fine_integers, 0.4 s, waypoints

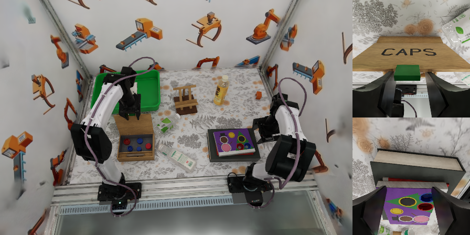R 204 -371 94, 2 -8 -100, -100 -8 -2, 70. L 306 228 173, 16 0 -99, 0 -100 0, 45. Camera -193 27 950, 52 -1 -85, -5 -100 -2
20391,-37109,9439,22695,-21015,1147,7024,30557,22829,17332,-31280,-33,-2467,4529

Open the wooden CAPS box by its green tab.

20378,-37104,9438,22692,-21014,1138,7032,31493,23006,16999,-31374,118,-1663,4562
